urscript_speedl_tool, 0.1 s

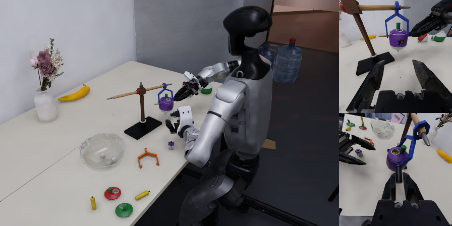R 34 611 1110, -80 46 -40, -54 -25 80, 14. L 21 639 992, -40 13 91, 91 8 40, 61. Camera 718, 0 52 85, 100 0 0

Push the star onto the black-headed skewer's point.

speedl(in_tool([0.000, 0.000, 0.000, 0.00, 0.00, 0.00]), a=5) # right
rq_move(255) # right
speedl(in_tool([-0.057, -0.048, -0.115, -0.58, -0.29, 0.04]), a=5) # left
rq_move(107) # left
